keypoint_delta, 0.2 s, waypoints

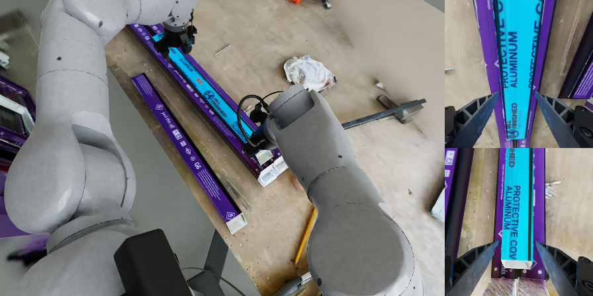R 95 686 377, -19 95 24, 79 1 61, 64. L -156 680 718, -12 98 17, -79 1 -61, 63. Camera 735, 0 88 48, 100 0 0

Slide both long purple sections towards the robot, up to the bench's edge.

R502499500496499499503499504 L500500500496500497504500503
